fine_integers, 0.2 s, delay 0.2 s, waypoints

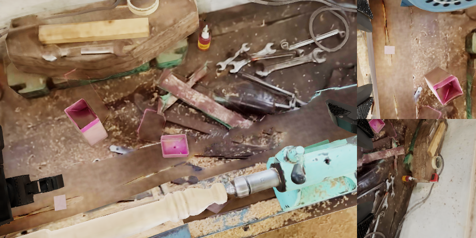R 374 -435 373, 75 33 -57, 40 -92 -2, 82. L 377 230 255, 25 -8 -97, -8 -99 6, 82. Camera 144 -26 1121, 32 -9 -94, -28 -96 0
37394,-43465,37322,-25655,-5181,-13384,8240,37687,23008,25528,30399,-1157,3863,8240

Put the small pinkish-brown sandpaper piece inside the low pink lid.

37394,-43465,37322,-25655,-5181,-13384,8240,37510,24806,13238,30939,-733,1672,8240
